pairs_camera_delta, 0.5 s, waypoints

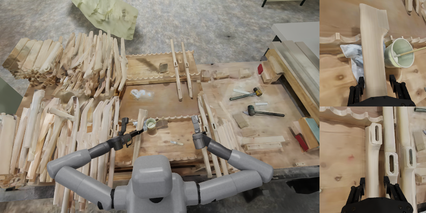R 282 189 1187, 25 -2 97, 92 -29 -24, 39. L -155 181 1263, 43 -19 88, 86 -20 -47, 54. Camera 1206, 0 -56 -83

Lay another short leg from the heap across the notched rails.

R: position x=+6 y=+12 z=+2 rotation rx=+0.0 ry=+3.1 rz=+3.3 grip=+2 | L: position x=-1 y=+2 z=+2 rotation rx=-0.2 ry=-0.1 rz=+0.1 grip=+1
